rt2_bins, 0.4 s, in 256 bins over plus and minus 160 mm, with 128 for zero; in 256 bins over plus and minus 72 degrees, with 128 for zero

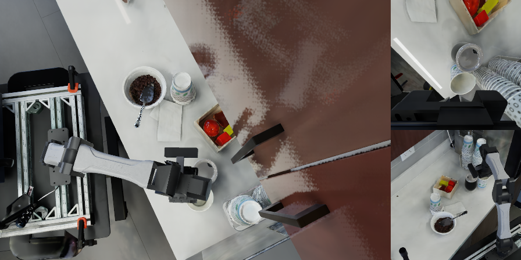R 428 -205 161, 20 -6 -98, 97 -15 20, 30. Camera 444 -199 1246, 3 19 -98, 99 -12 1

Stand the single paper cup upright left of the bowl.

0 128 128 128 128 128 128 154
